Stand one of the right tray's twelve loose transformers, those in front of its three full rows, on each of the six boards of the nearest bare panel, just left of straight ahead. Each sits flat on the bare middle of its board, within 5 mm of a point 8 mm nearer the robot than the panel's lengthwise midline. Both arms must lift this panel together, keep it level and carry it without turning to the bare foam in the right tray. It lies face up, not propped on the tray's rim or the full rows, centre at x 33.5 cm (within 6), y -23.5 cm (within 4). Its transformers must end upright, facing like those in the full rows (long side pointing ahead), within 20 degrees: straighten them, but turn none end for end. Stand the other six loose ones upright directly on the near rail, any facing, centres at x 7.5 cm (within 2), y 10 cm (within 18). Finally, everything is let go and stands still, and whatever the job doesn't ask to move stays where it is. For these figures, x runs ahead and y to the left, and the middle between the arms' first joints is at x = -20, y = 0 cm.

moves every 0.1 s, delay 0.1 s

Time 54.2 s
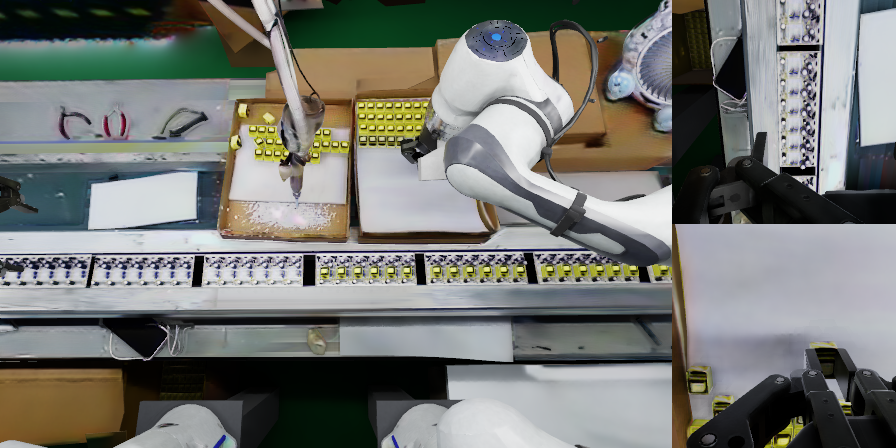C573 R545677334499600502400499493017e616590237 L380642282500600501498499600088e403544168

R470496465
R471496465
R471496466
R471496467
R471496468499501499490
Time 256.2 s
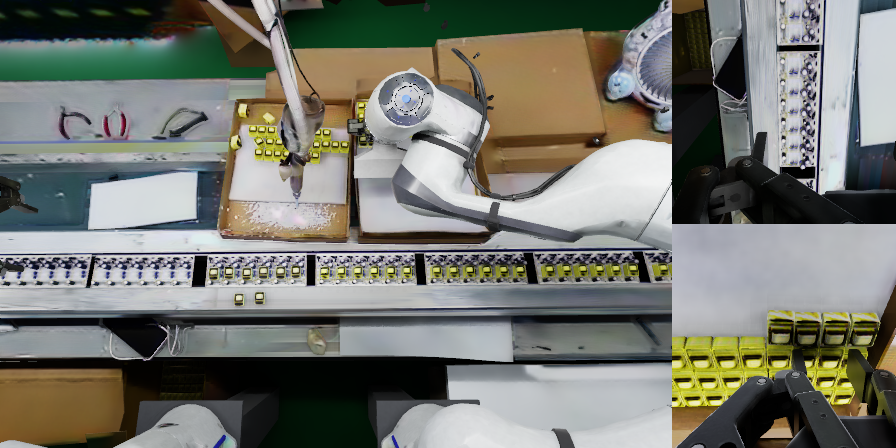C573 R523683359500591541400501498036e604588253 L380642282500600501498499600088e403544168

R494506505
R494506505
R494506505
R495504504
R497503504
R499501505
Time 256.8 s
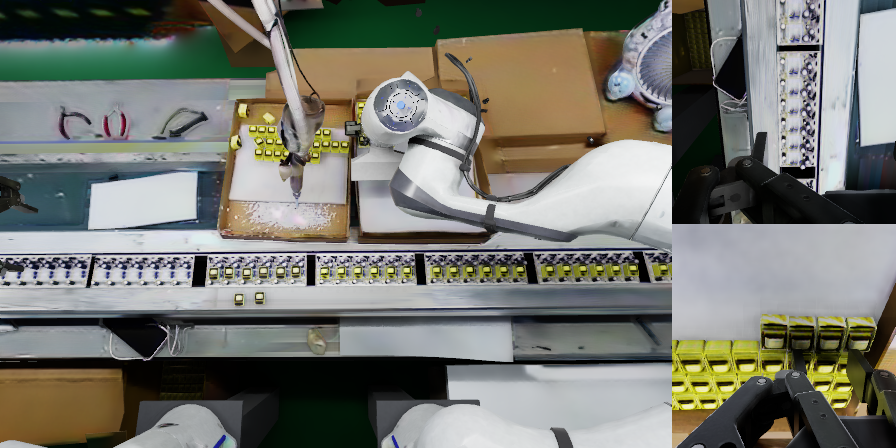C573 R521685359500591542400501497036e604589254 L380642282500600501498499600088e403544168

R500500505
R500500504
R500499503
hold
hold
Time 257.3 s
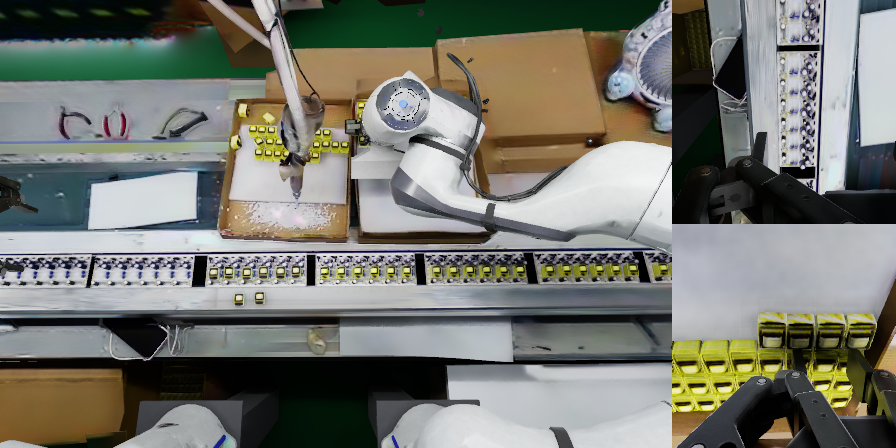C573 R521685360498590543400499498036e604590255 L380642282500600501498499600088e403544168

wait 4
R501500498
R501501497
R501502494
R501503491
R501504487
R501505482
R501505476
R502504472
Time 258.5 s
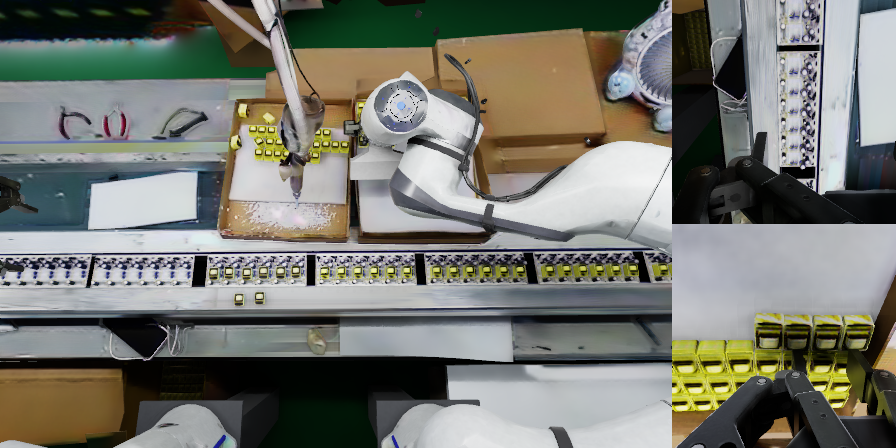C573 R520685360499590543400500497036e604590255 L380642282500600501498499600088e403544168

R502504467
R502504464
R502500466
R503496469498502500500
R504491475496502499500
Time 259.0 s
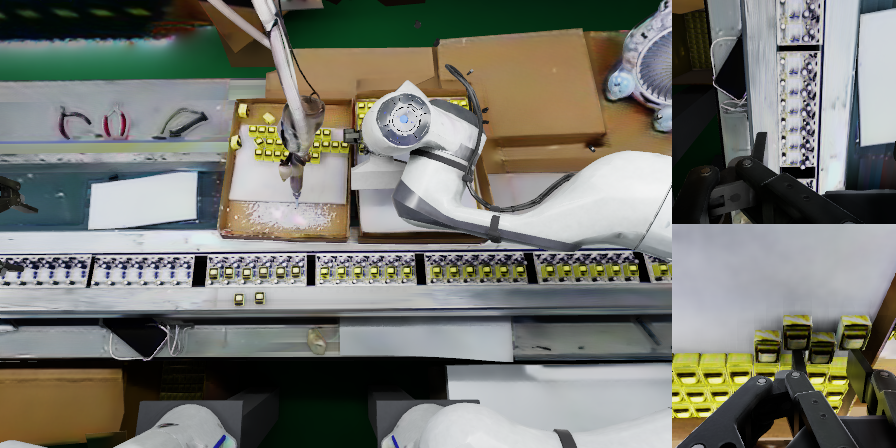C573 R520685355497590544400499495036e606590252 L380642282500600501498499600088e403544168

R506485480495503499500
R509485482489503499500
R512486482483502498500
R516490482479501497500
R517492486478500497500
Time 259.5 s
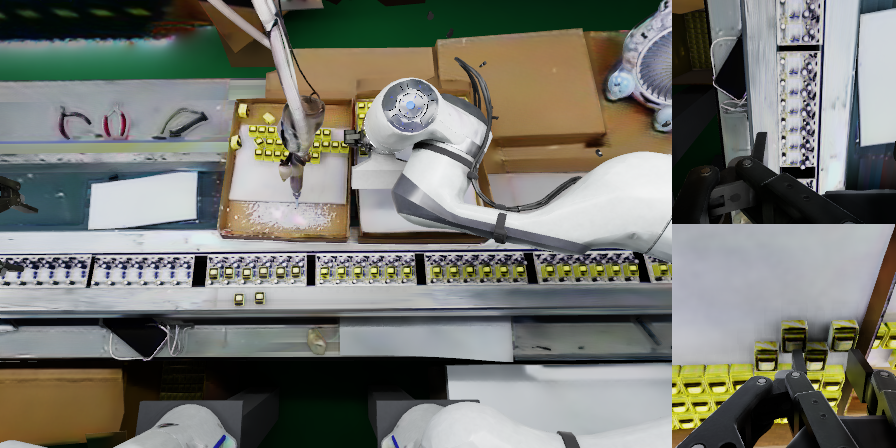C573 R521682350496595532400497497036e607589251 L380642282500600501498499600088e403544168

R514494489482500497500
R510496490482500497500
R508497489481500497500
R506496490483500498500
R505495492486500498500
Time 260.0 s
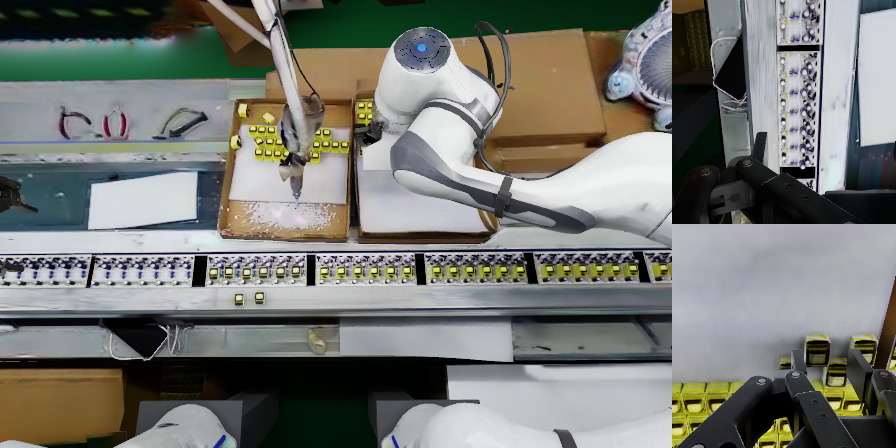C573 R525682348498599513400498497036e605588253 L380642282500600501498499600088e403544168

R504495493488500499500
R503495492490500499500
R502496492493500500500
R501496492495500500500
R500497492495499500500
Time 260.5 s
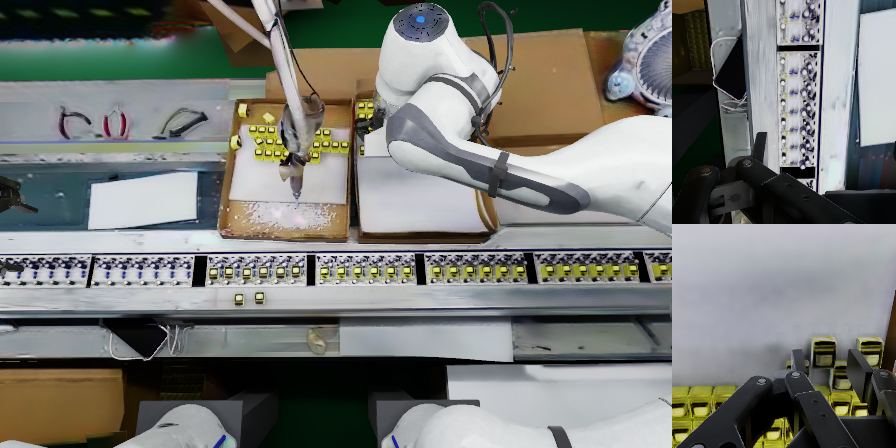C573 R526682348500600504400500498036e602588256 L380642282500600501498499600088e403544168

R500497491495499500500
R500497494497499500500
R500497497
R501497498
R501498499
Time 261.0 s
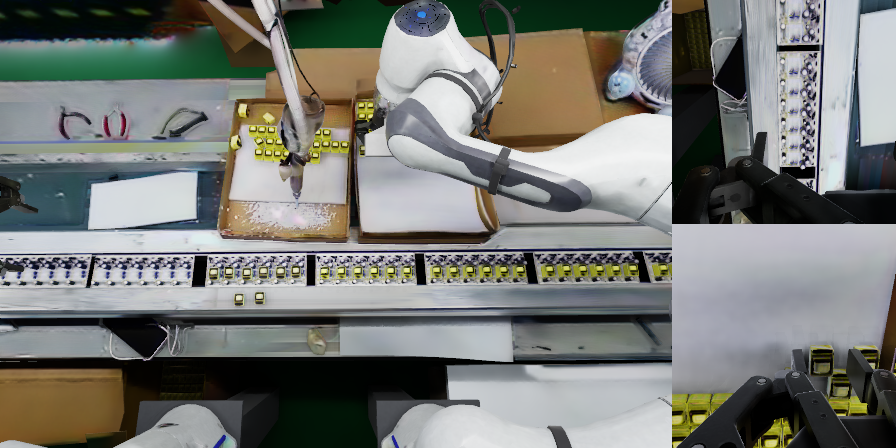C573 R526681346499600500400499497036e602588256 L380642282500600501498499600088e403544168

R502499499
R502499500
R502499500
R502499500
R502500500
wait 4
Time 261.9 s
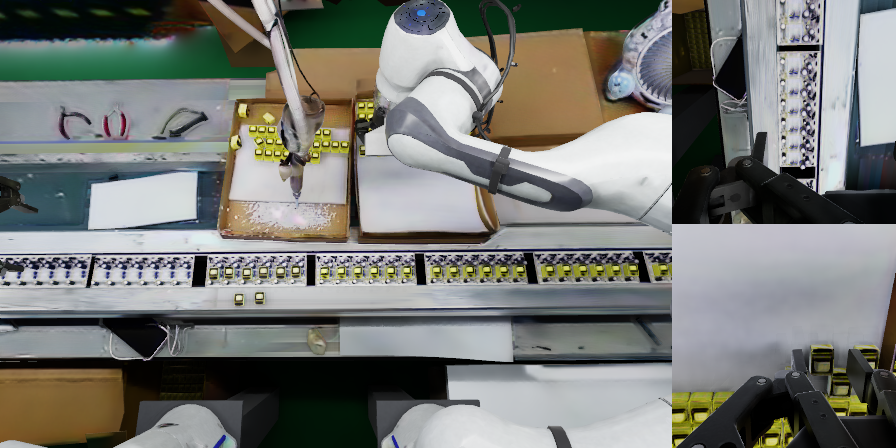C573 R526681346500600500400500497036e602588256 L380642282500600501498499600088e403544168

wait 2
R500502500500500500494
R499504501500500500494
R499508502500499500495
R498511503
R497510504
R495510505
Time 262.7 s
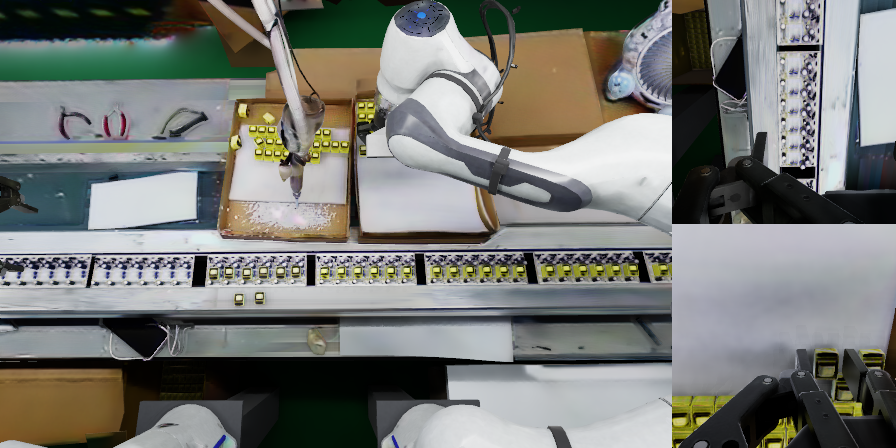C573 R527682346500600499400500496030e602588256 L380642282500600501498499600088e403544168

R495510506
R495511507
R495511508
R495511508
R495510509
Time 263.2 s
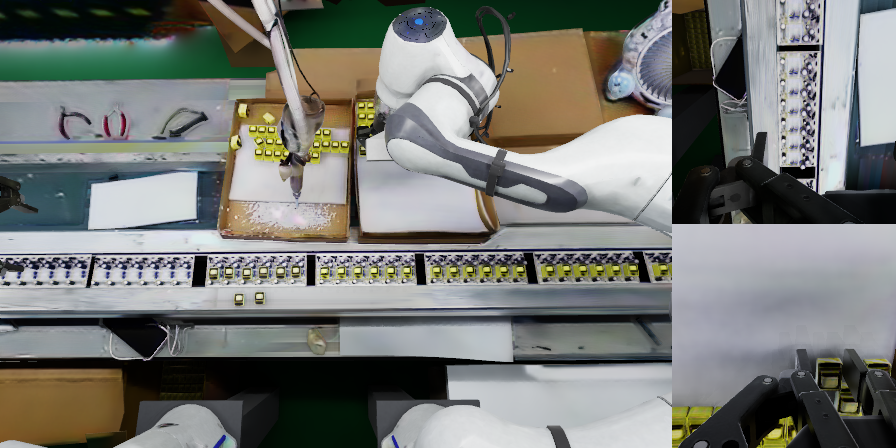C573 R527685345500600498400500496030e602588256 L380642282500600501498499600088e403544168

R495508509
R495507510
R495506510
R494505510
R494505510
R494505510
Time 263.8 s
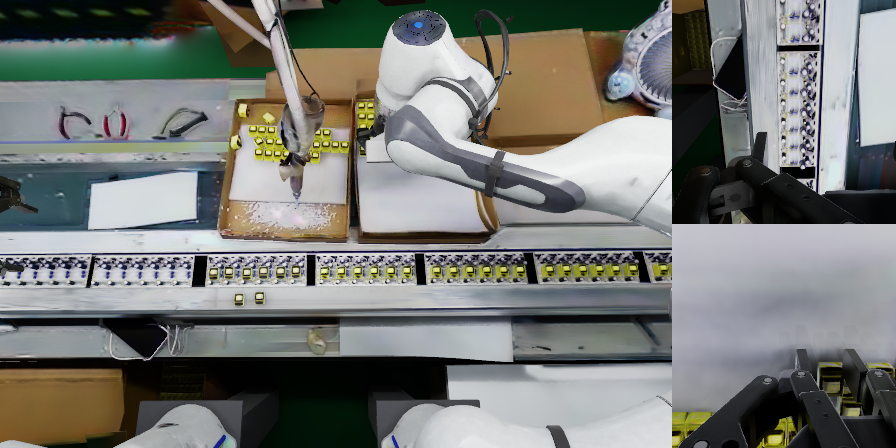C573 R527686345500600498400500496030e602588257 L380642282500600501498499600088e403544168

R495505509
R496504506
R497503503
R498502501
R498501500
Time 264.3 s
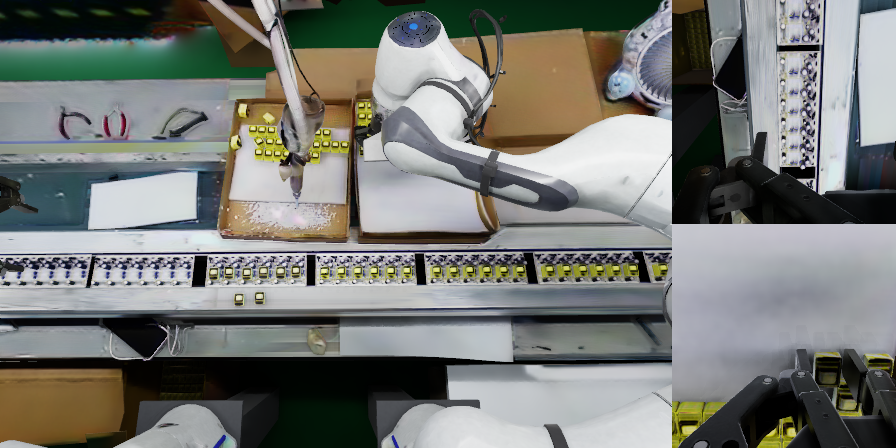C573 R526687347501600500400501495030e601589258 L380642282500600501498499600088e403544168

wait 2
R500498499
R501498499
R501497499
R501497499
R501498499
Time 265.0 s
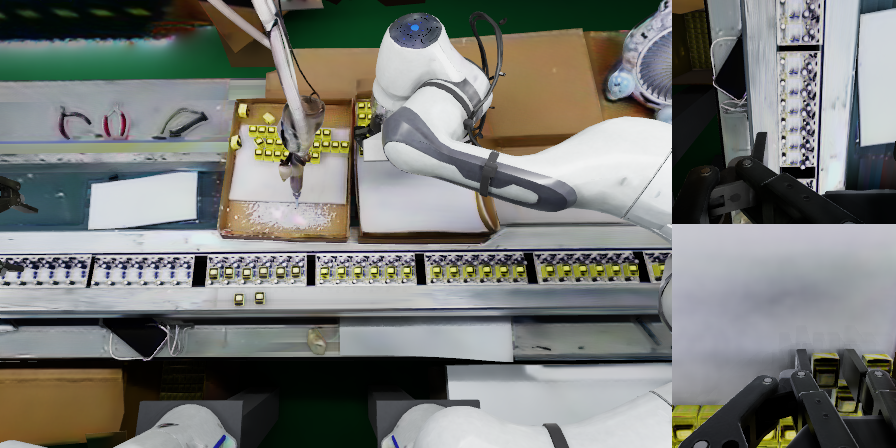C573 R526688347499600500400499496030e601591258 L380642282500600501498499600088e403544168

R501499499
R502499498
R502500498
R501500498
R501500498
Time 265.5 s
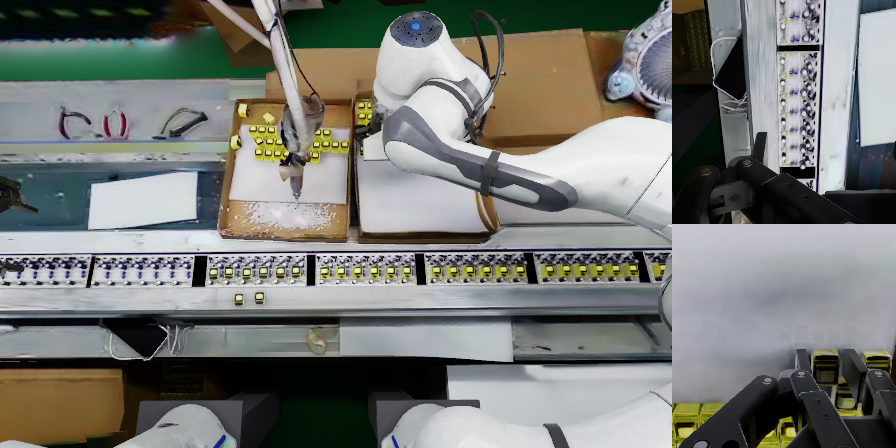C573 R526687347499600500400499496030e601591258 L380642282500600501498499600088e403544168

R500500498
R500500498
R500500498499500500470
R500500498499500500470
R500500498499500500472
R500500498499500500483
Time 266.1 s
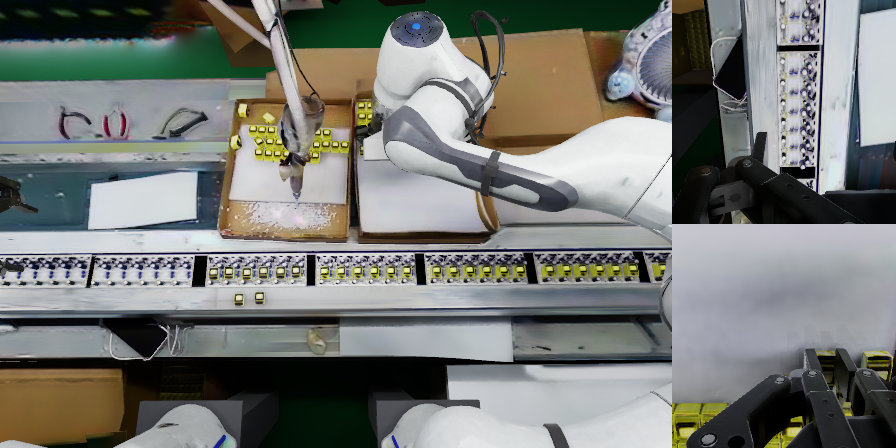C573 R526687347499600500400499496017e601591258 L380642282500600501498499600088e403544168

R500500498500500500483
R499500498500500500483
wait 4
R501498499
R501496500
R501492500
R501488500
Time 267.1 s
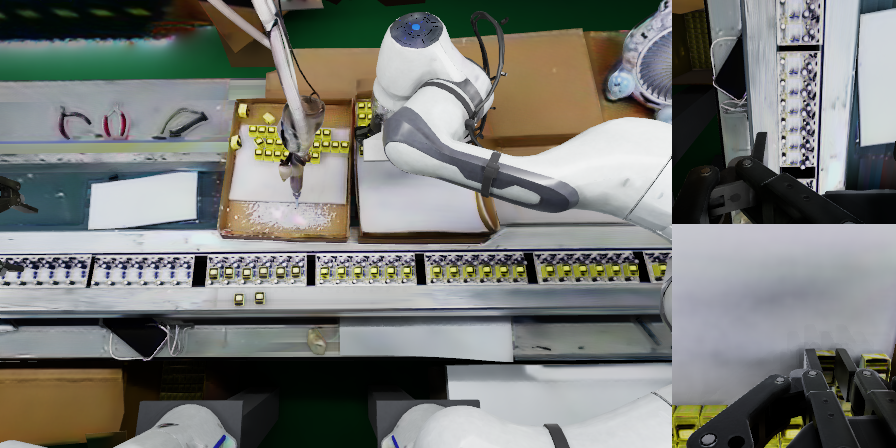C573 R526687347499600500400499496017e602590257 L380642282500600501498499600088e403544168

R500483500
R500479499
R500477495
R501477490
R501479482
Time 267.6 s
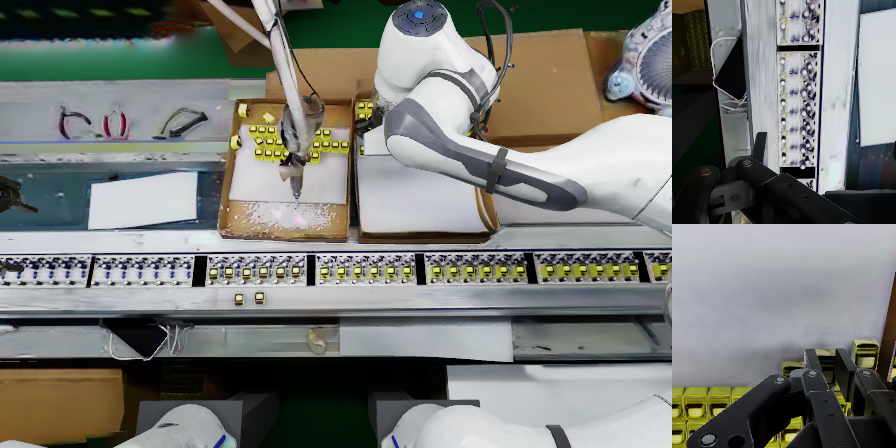C573 R526681347499600502400499496017e603589256 L380642282500600501498499600088e403544168

R502482476
R502486468
R502490462
R499492459
R496494458
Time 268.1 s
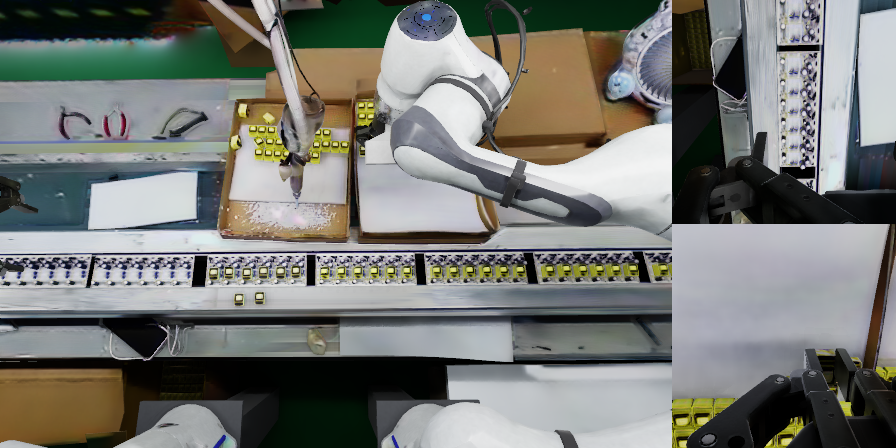C573 R525676339498600501400498496017e606587251 L380642282500600501498499600088e403544168

R491495460
R487496462
R483497464
R480497466
R479497468
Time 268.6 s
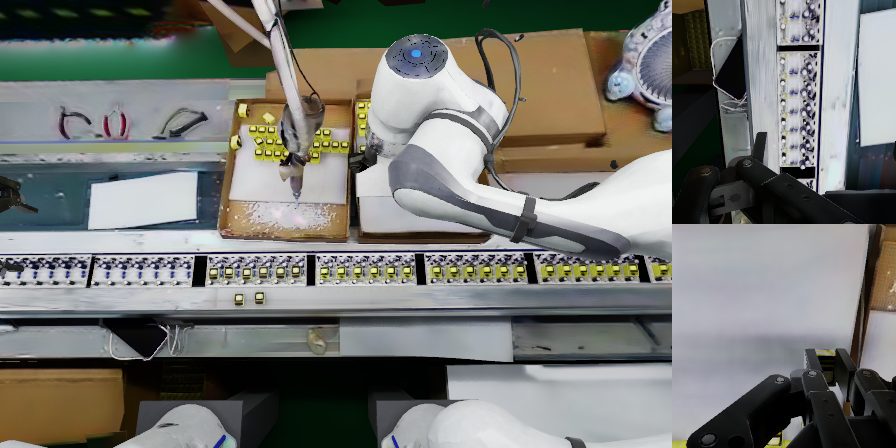C573 R520675323499600500400499496017e610584245 L380642282500600501498499600088e403544168

R479497469
R479497469
R479497470
R480497470
R480497470
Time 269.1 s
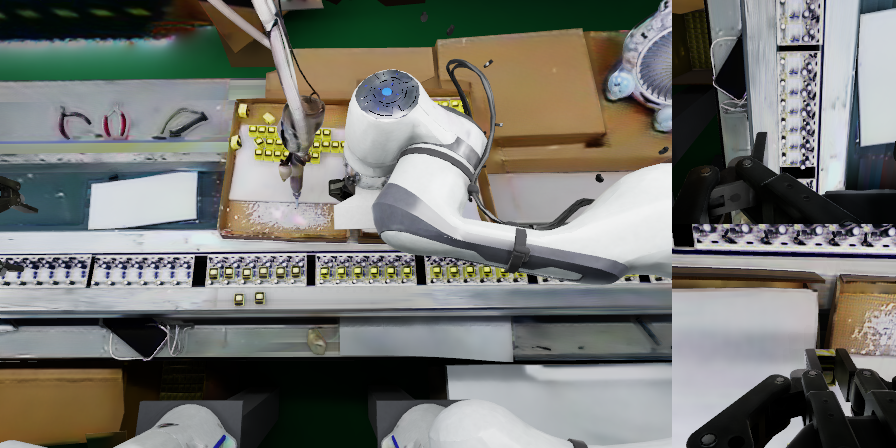C573 R513675311499600500400499496017e610583244 L380642282500600501498499600088e403544168

R479497471
R478498472
R477500473
R476502475
R474504477
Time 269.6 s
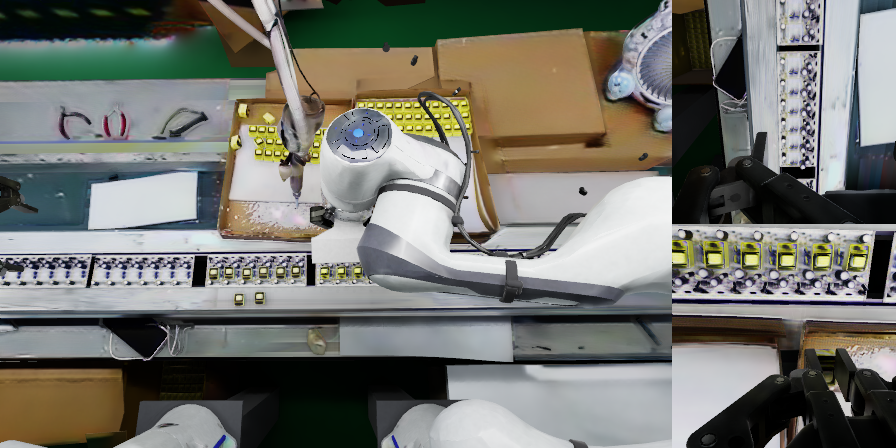C573 R505675299498600500400498496018e609581243 L380642282500600501498499600088e403544168

R471505479501501499490
R469506480
R468507481
R469508482
R469510483
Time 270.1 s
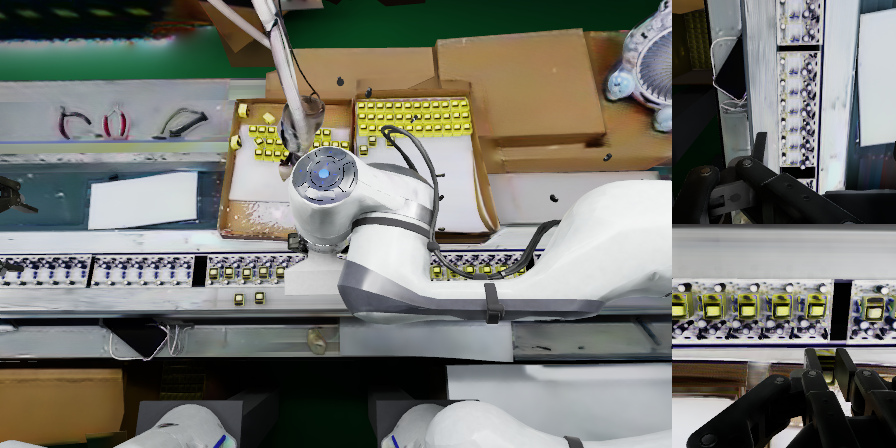C573 R494677286498600498400498497018e605580248 L380642282500600501498499600088e403544168

R470511484
R470512485
R469513485
R469512485
R468512485
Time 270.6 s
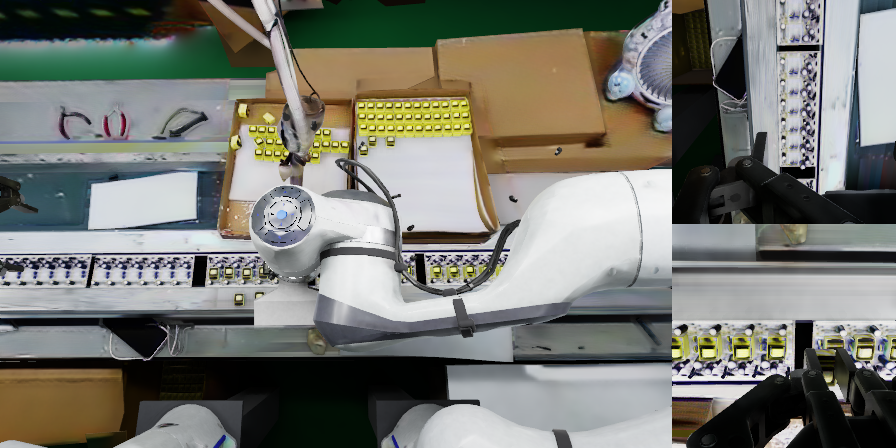C573 R485680276499600498400499497018e599579254 L380642282500600501498499600088e403544168

R468512484
R471514487
R473515488502501499490
R478517493
R481518498
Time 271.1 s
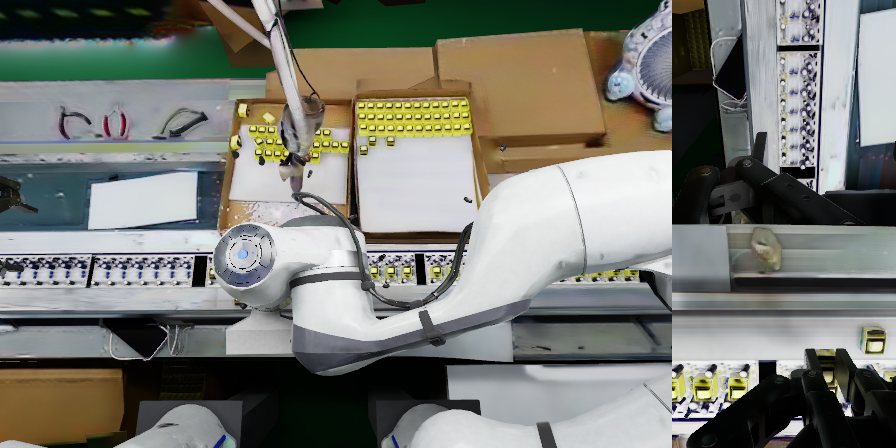C573 R476684266500600498400499497018e590579261 L380642282500600501498499600088e403544168

R486519505
R489520510
R492515513
R492513515
R492511515503500501490
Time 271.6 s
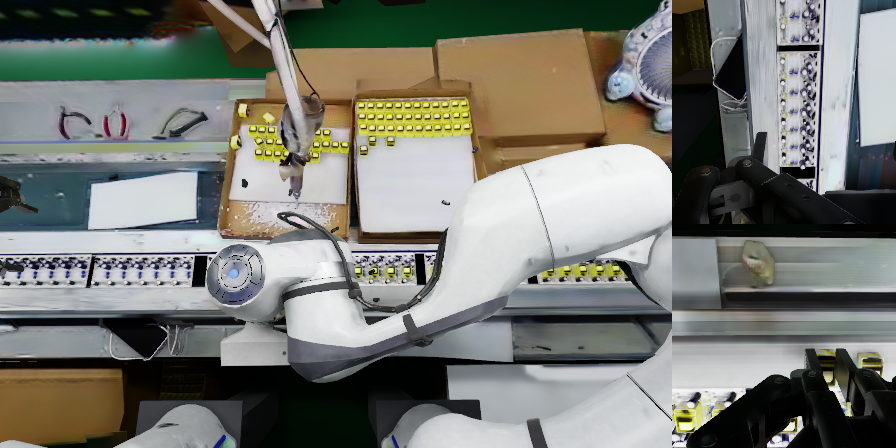C573 R474690263500600497400500498018e585580265 L380642282500600501498499600088e403544168

R492509515503500501490
R492510514
R492510513
R492510513
R492510513
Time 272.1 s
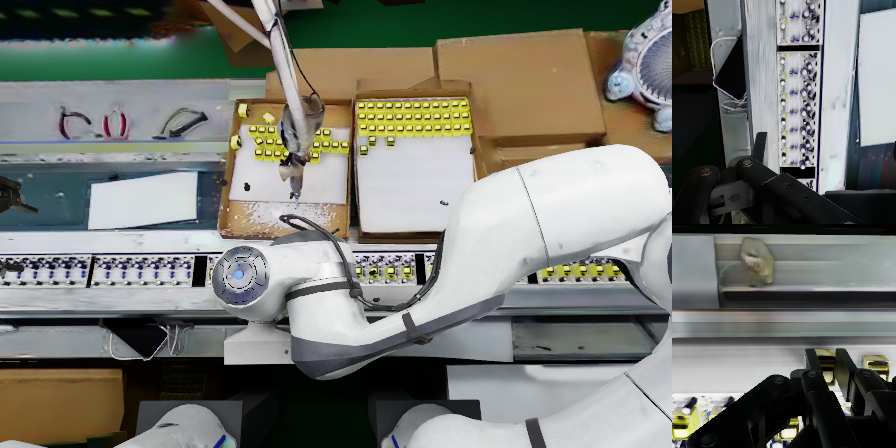C573 R474692263500600498400500498018e585580265 L380642282500600501498499600088e403544168

R491509513
R491508513
R491506513
R492505513
R492504513
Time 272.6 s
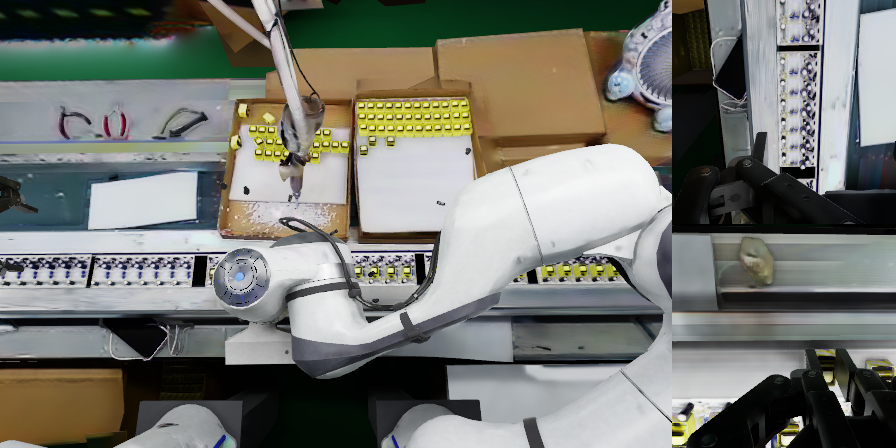C573 R474694263500600498400500498018e584581266 L380642282500600501498499600088e403544168

R492504513
R494503512
R496502509
R499501505
R501500502
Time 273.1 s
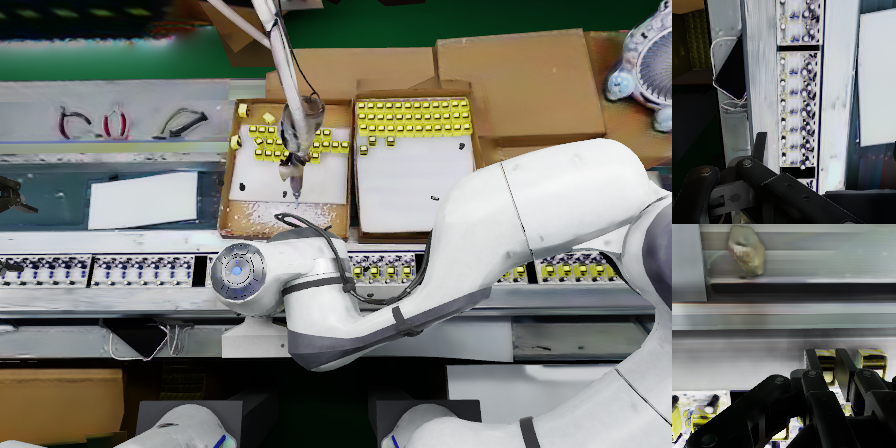C573 R471695266499600499400499498018e581580267 L380642282500600501498499600088e403544168

R503500499
R503500498
R502500497
R501500496
R501500496
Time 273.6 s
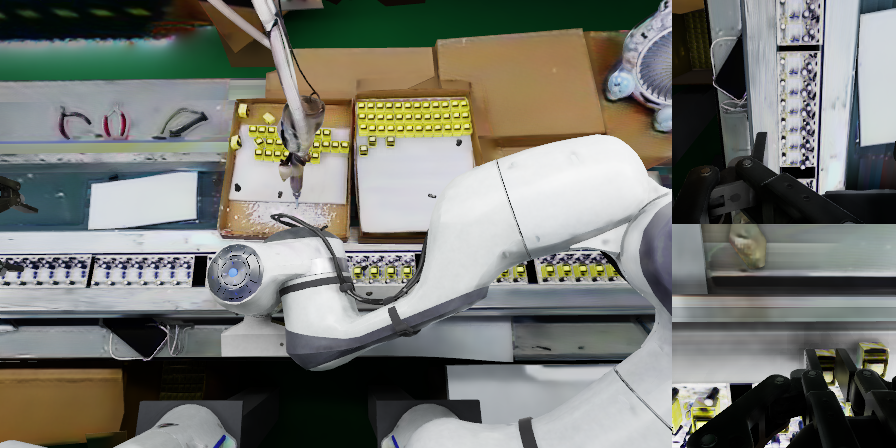C573 R472695267500600501400500498018e580578267 L380642282500600501498499600088e403544168

R501500496
R501500496
R501500496
R501500497
R501499497
R500499498
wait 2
R498499499
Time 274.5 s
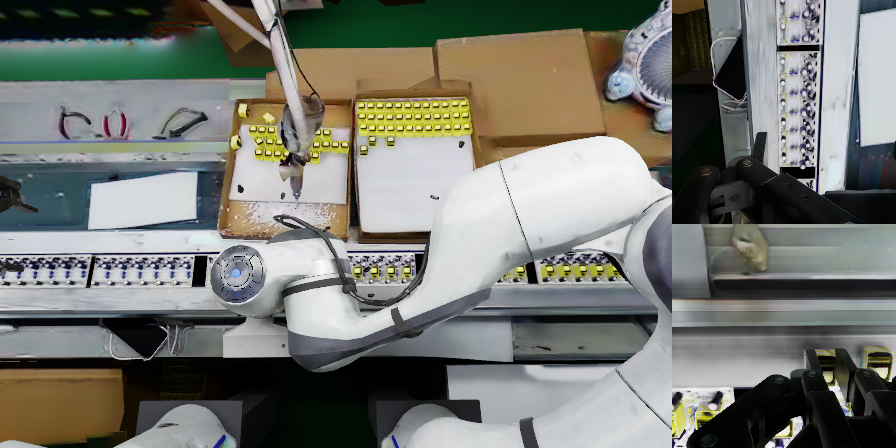C573 R472696267500600500400500498018e580578267 L380642282500600501498499600088e403544168

R498499499
R498499499
R498499499
R498499500
hold
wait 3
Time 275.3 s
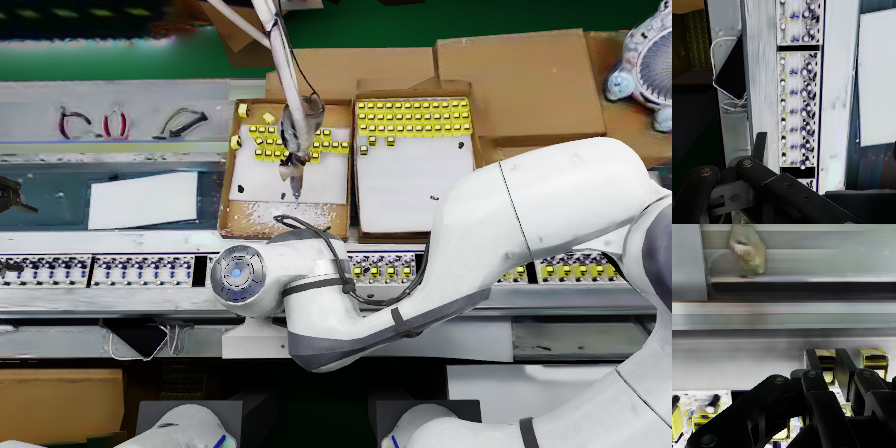C573 R472695266499600500400499498018e581579267 L380642282500600501498499600088e403544168

R501499502
R501500502
R501500502500500499514
R501500501500500499514
R501500501500500499514
R501500501500500499505
hold
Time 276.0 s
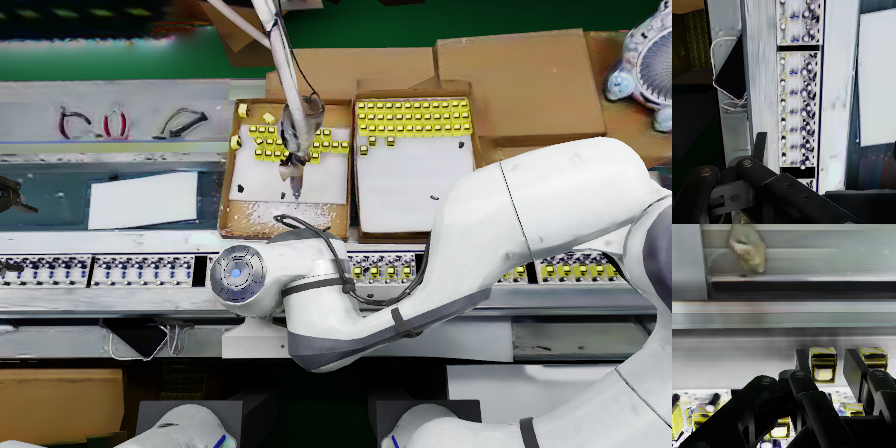C573 R472695266499600500400499498031e581579267 L380642282500600501498499600088e403544168

hold
hold
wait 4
R499499500
R499497500
R499493500
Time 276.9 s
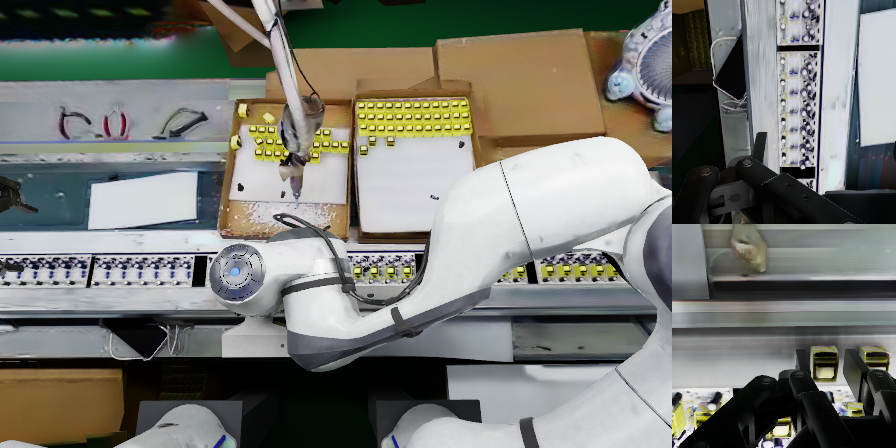C573 R472695267500600500400500498031e581579267 L380642282500600501498499600088e403544168

R499489501
R500484501
R502480502
R506479505
R510479508
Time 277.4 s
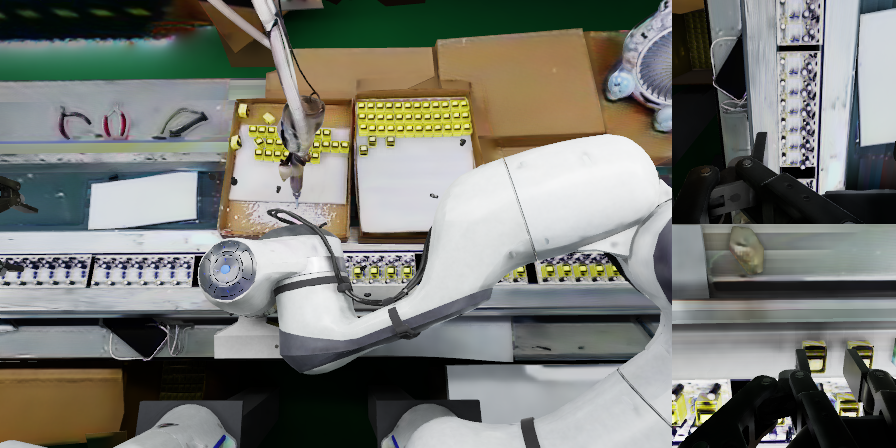C573 R470689267500600499400500499031e582577265 L380642282500600501498499600088e403544168

R517482512
R521485515
R527489519
R531492521
R533494522
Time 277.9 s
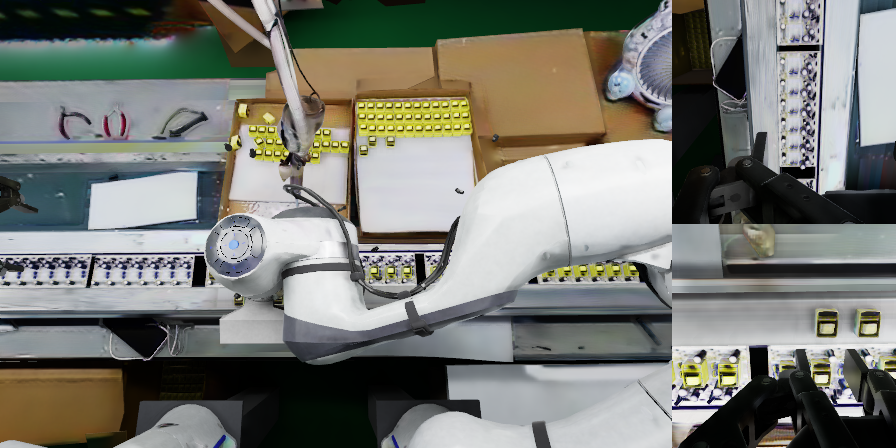C573 R475683273500600500400500499031e588576261 L380642282500600501498499600088e403544168

R533494521
R533494521
R531494521
R531493521
R530493522
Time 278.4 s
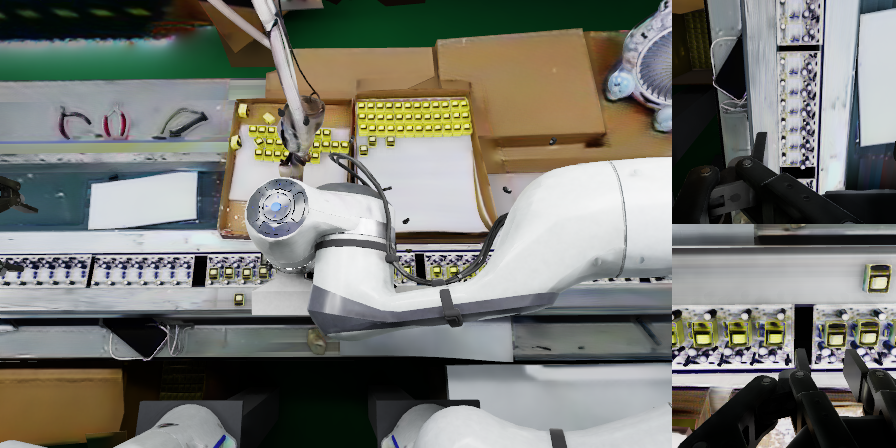C573 R488681283500600500400500498031e597576253 L380642282500600501498499600088e403544168

R529493524
R529493525500501501500
R528493526
R528492526
R528493527
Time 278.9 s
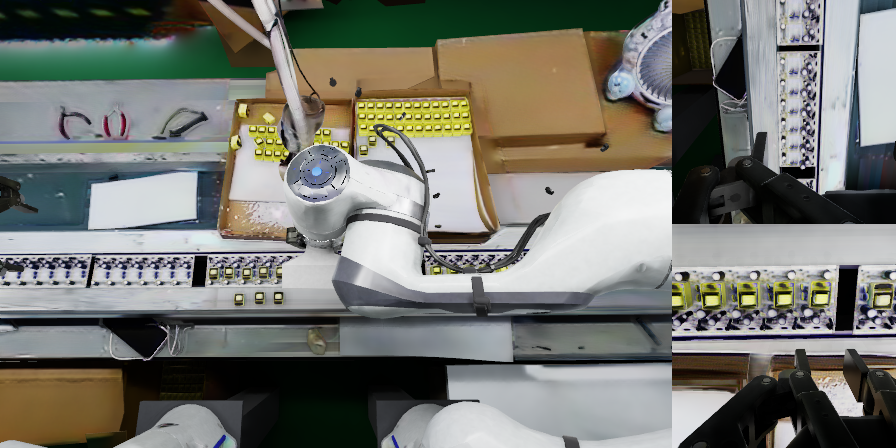C573 R498679292500600500400500499031e603576247 L380642282500600501498499600088e403544168

R527494528
R526496529
R525497530
R524499531
R524501532
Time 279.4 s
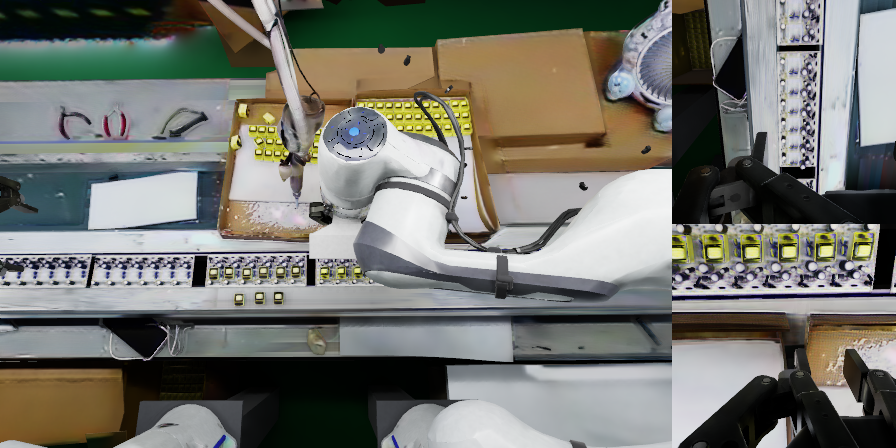C573 R507676303500600501400500499031e606577244 L380642282500600501498499600088e403544168

R524504533
R524505533
R524505533
R524505533499501501500
R524505533
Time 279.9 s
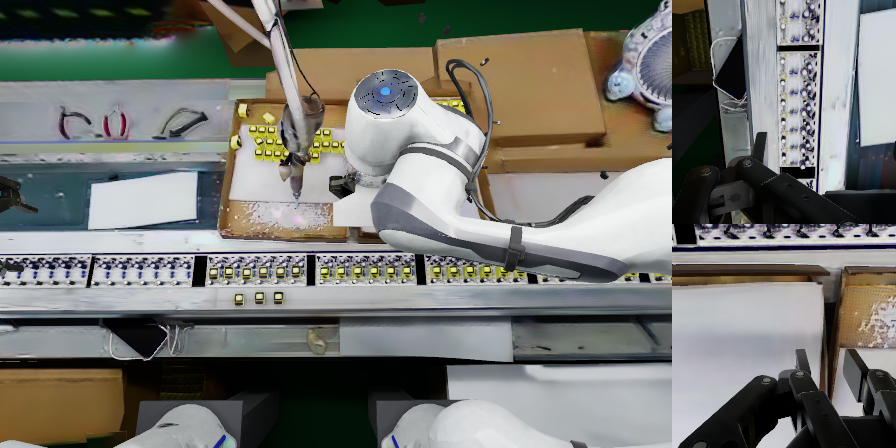C573 R515675315500600501400500499031e608579243 L380642282500600501498499600088e403544168

R523506533
R522506534
R521507535
R519508536
R517508537
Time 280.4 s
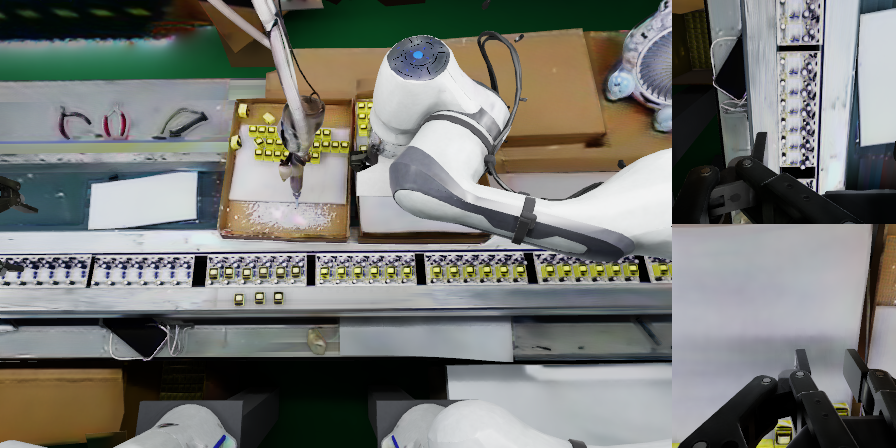C573 R524675327500600501400500500031e608581245 L380642282500600501498499600088e403544168

R514509539
R513510540
R511511540
R510511537
R507511530
